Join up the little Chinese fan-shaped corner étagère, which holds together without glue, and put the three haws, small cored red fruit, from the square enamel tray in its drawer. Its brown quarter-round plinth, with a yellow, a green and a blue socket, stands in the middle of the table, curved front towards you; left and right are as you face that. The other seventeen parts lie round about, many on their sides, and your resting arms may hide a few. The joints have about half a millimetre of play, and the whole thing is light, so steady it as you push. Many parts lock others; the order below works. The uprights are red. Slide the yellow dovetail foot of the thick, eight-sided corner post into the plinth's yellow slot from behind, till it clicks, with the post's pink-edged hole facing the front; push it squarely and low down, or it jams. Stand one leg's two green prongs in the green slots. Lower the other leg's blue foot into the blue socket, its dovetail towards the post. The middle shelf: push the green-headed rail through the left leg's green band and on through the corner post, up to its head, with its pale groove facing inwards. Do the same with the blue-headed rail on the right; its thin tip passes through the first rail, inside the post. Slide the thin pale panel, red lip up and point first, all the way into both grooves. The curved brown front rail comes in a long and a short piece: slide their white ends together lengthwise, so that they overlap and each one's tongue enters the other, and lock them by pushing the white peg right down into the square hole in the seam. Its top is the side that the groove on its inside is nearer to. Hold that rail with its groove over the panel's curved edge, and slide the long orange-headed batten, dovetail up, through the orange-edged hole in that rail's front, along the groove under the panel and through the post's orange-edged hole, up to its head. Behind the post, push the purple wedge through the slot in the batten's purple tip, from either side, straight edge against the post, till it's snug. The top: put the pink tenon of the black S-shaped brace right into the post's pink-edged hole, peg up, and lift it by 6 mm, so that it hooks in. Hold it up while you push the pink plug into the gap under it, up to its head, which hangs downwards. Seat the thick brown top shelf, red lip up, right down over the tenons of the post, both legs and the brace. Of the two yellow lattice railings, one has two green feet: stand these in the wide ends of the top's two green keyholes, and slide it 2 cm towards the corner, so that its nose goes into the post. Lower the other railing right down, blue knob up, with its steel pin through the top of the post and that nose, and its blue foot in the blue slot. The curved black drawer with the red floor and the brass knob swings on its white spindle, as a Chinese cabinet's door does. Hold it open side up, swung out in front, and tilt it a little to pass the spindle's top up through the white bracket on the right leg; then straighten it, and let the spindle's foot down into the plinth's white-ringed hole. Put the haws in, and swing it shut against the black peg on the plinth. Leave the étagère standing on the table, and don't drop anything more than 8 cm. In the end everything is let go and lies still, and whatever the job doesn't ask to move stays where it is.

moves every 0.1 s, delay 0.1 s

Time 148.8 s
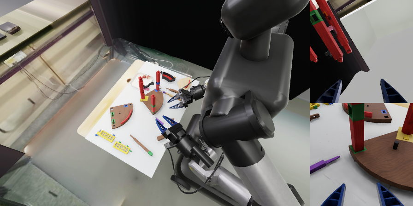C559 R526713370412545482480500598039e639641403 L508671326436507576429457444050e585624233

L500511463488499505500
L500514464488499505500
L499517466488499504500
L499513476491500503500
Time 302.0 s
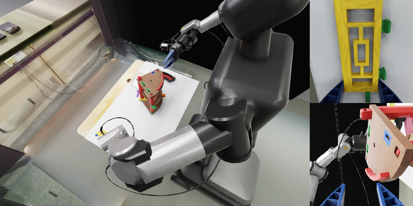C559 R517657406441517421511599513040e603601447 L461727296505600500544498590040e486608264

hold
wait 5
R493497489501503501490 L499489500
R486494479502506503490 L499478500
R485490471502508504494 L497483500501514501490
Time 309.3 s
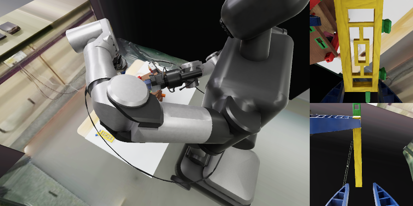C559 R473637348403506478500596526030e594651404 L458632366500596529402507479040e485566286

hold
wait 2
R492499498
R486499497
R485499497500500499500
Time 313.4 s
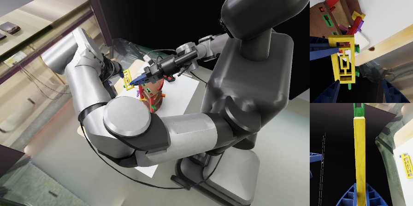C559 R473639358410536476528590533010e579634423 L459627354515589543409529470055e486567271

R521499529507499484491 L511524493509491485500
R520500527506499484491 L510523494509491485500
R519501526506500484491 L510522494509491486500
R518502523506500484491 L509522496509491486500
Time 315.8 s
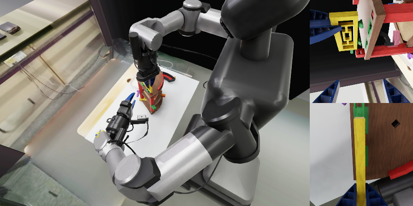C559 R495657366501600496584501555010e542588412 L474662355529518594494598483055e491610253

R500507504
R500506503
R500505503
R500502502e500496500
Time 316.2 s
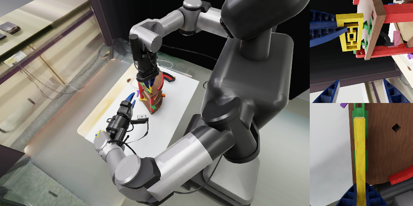C559 R495659367501600497584501555010e542588412 L474662355529518594494598483055e491610253

Re500495500
R499500503
R500501502
R500501502
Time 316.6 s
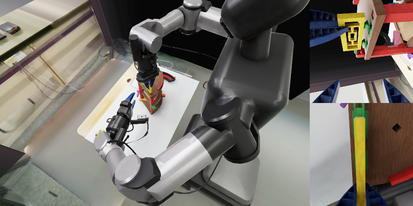C559 R495660367501600497584501555010e542587412 L474662355528518594494598483055e491610253

R500500502
R500500502
R500500502
R500501502
R500501502
R500500502
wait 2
R500502502
R499504502
R499506501
R500507501
R501508500
R500509500
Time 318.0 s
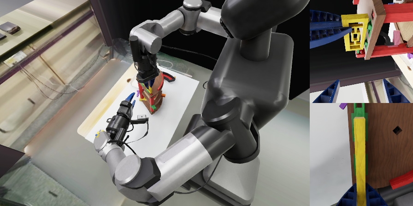C559 R495661367501600497584501554010e542587413 L474662355528518594494598483055e491610253

R501506500
R501503500e499497499
Re499496499
hold
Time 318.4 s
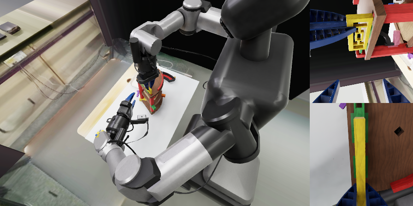C559 R495663367501600497584501554010e542588413 L474662355528518594494598483055e491610253

hold
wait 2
R499501502
R498501503
R497501504
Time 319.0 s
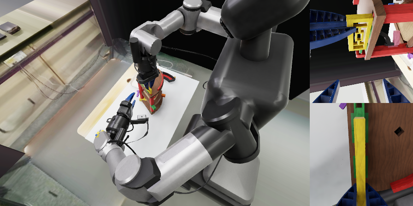C559 R495663367501600497584501555010e542587413 L474662355528518594494598483055e491610253

R497501504
R496501507
R495501509
R494502510
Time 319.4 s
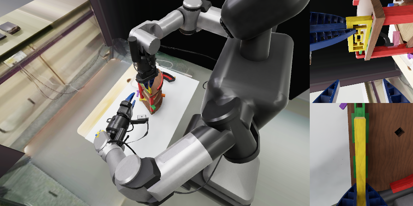C559 R494663368502600496584501555009e542587412 L474662355528518594494598483055e491610253

R493502512
R494502511
R494503513
R494503514
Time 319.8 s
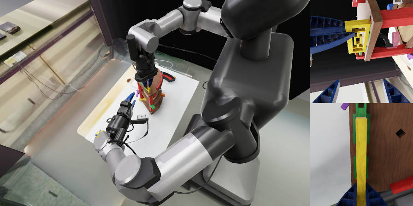C559 R493662369502600495583501555009e542587412 L474662355528518594494598483055e491610253

R495503513
R496504511
R497504510
R497504510503501500492
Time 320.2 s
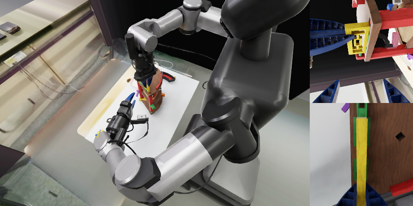C559 R492662370502600495583501555009e542587412 L474662355528518594494598483055e491610253

R497504510503501500492
R498504509
R499504509
R498504509
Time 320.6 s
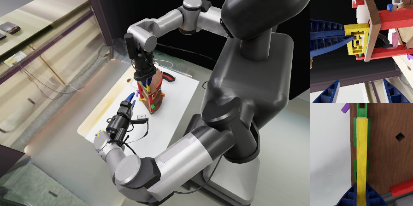C559 R491662370502600496583501555009e542587412 L474662355528518594494598483055e491610253

R498504509
R498505509
R498505509
R499504509
R499504509
R498505509
R498505508
R497504510
R496504511
R495504512
R495504512
R495504512503501501492
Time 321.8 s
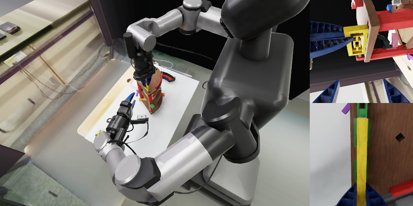C559 R491661371502600496583501555009e542587412 L474662355528518594494598483055e491610253

R495505512503500501492
R496505512503500501492
R496505511503501501492
R497505511503501501492
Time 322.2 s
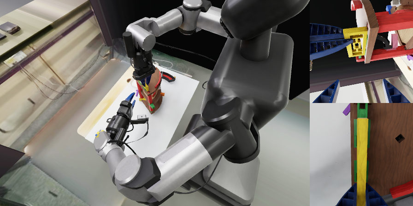C559 R490661372501600496583501556010e542586412 L474662355528518594494598483055e491610253

R497505511503501501492
R497505511503501501492
R497505511503502501492
R497505511503502500492
R498505508
R499504506
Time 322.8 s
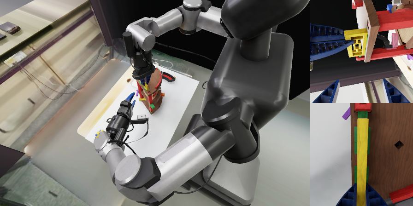C559 R489662373501600497583501555010e542586412 L474662355528518594494598483055e491610253

R500504505
R500504505
R500504505
R499504505
R499504505
R499504506
R500504506
R500504506
R500504506
R497504507502500501491
R495503508
R496503508
R497504508
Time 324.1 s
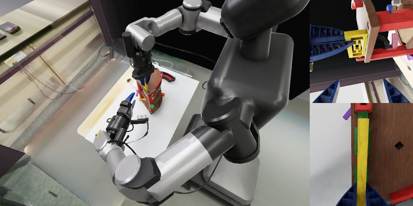C559 R489662373501600497583501556010e542586411 L474662355528518594494598483055e491610253

R497504507
R497504507
R497504507
R498504507
R498504507
R498504507
R498504507
R498504507
R498504507
R498504507
R498504507
R496504509503500502492
R495505510503500503491
R495505510503500502491
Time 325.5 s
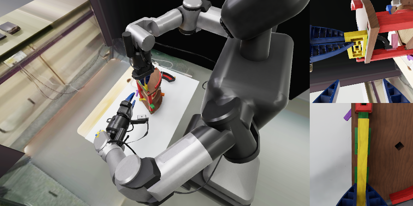C559 R488661373500600497583502556010e542586411 L474662355528518594494598483055e491610253

R497505510
R498505509
R498505509
R498505509
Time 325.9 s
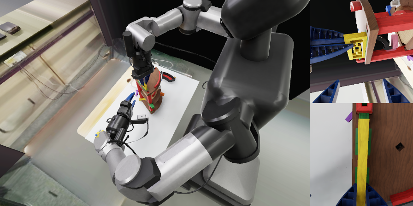C559 R488661374498600498582503557010e542586412 L474662355528518594494598483055e491610253

R499505509
R499505509
R499505509
R499505509
R499505509
R499505509
R499505509
R499505509
R501505506503502500491
R503505504504502500491
R505505501504502500491
R505504500504502500491
R504503499503501500491
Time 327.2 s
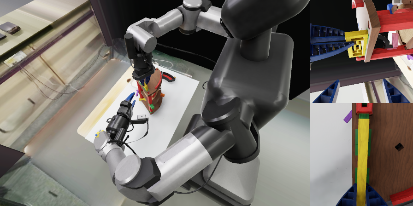C559 R489662373498600500584501554010e542586412 L474662355528518594494598483055e491610253

R504502498
R503501499502501501491
R503501498
R503500497502501500491
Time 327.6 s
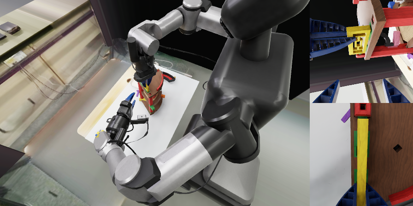C559 R491663372498600503585500553010e541586411 L474662355528518594494598483055e491610253

R502499497
R501499498
hold
hold
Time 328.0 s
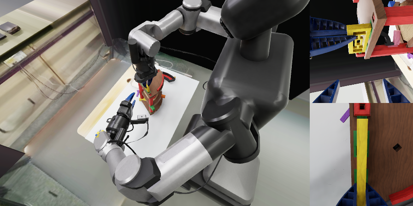C559 R491663371498600504585499552010e541586411 L474662355528518594494598483055e491610253

hold
R500500500 L494500502499496497518
R500501501 L487500504498492494518
L481500505498489491510
R500501500 L477500506497486489500
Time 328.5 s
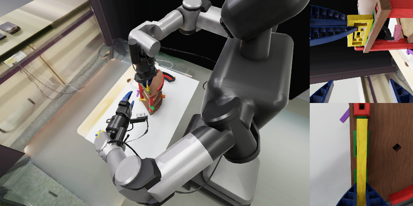C559 R491663371498600504585499553009e541586411 L470662356522518596502598481072e491610252

R500500500500500500514 L475502505497485488500
R500500500500500500508 L475502504498486488500
R500486499500500500505 L475504502497486488500
R501471498 L476504502497485489500
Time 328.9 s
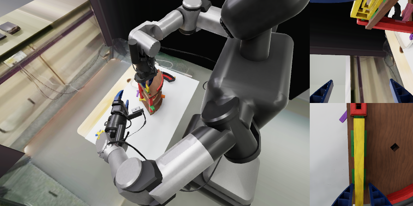C559 R492662371499600505585499553018e541585411 L459663358504520598523595480072e492610251

R498476498 L487502501498491494500
R498491500 L487504500499492493500
Re500492499 L479506499498488490500
Re500492499 L476508498497485488500
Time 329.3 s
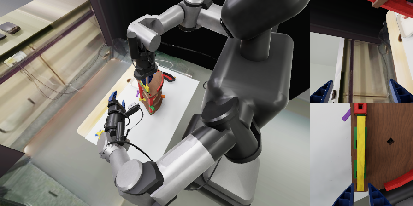C559 R492655370498600504585499553017e541582410 L451665358491524597538591481072e492609250

R498500502 L478508498497486488500
L478509495497486488500
L478510494497485489500
L480511493497485489500
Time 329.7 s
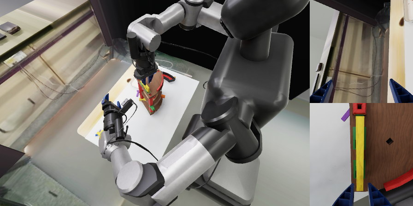C559 R492655370498600505585499553017e541580410 L441669356475531592556582487072e493610249

L481512493498485488500
L483512493498486488500
L483513492498486488500
L484513491498485488500
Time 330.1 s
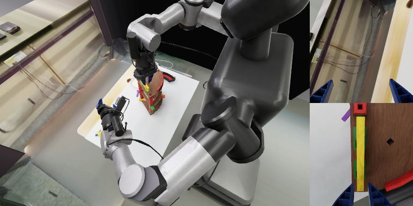C559 R492655370498600505585499553017e541580410 L433674352462540583571571498072e494613249

Re500494499 L486513490498485488500
Re500494499 L488514489498485488500
R499499503 L487514488497485488500
R500499502 L489515488498486488500e501508505
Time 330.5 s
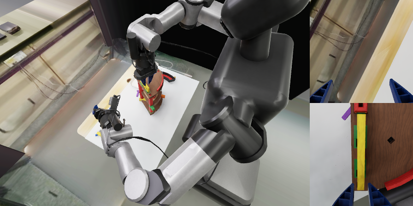C559 R492656370498600504585499553017e541579410 L427681347453552571581557512072e497618249

R500499502 L490514488498486489500
L491516486497486489500
L493515487497485489500
L494516485497485488500
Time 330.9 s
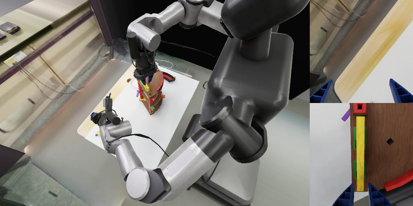C559 R492655370498600504585499553017e541578410 L423687341449563559585544528072e497621251

L496515487498485489500
L496514486497485489500
L498514487497486489500
L499514487498486489500
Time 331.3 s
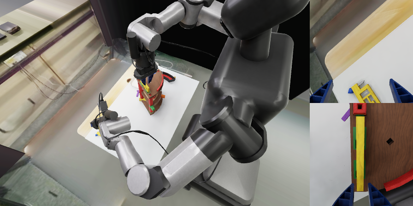C559 R492655370498600505585499553017e541578410 L422695334449574544584531545072e497624255

L501515487498485488500
L503514487497485488500
L503513488497486489500
L505513490498486489500
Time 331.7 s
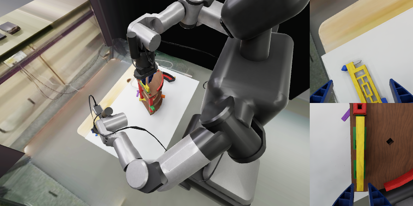C559 R492655370498600505585499553017e541578410 L423701327455584529576519562072e496625259

L506514489498485489500
L508514490498485489500
L509514490497485488500
L508514492498487489500
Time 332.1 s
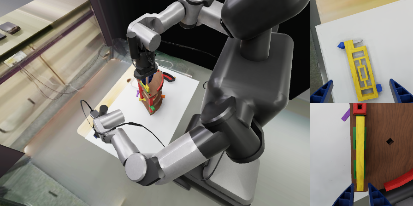C559 R492655370498600505585499553017e541578410 L426708321465592517563510577072e494626264

L506511495498490492500
L506510496498491494500
L504505500500495496500
L502506501500497497500
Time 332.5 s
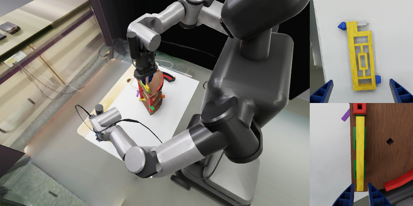C559 R492655370498600505585499553017e541578410 L429712318473596510553506585072e493627270

L500506500499497498500
L501506501500498498500
L501506501500498498500
L501506501500498498500
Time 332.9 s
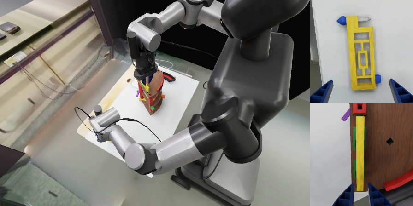C559 R492655370498600505585499553017e541578410 L430715318476597508549505587072e493628272

L501505503500498498500
L501504502
L500501502
L500500502
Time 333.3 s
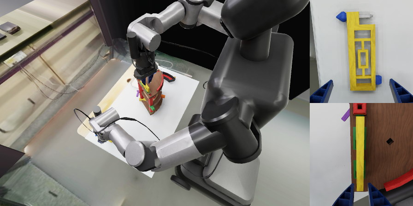C559 R492655370498600505585499553017e541578410 L430717317478597507547504588072e493628274

L500500502
L500500502
L500500502
L500500502
L500500502
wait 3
L498507502500500500493
L496513502500500500493
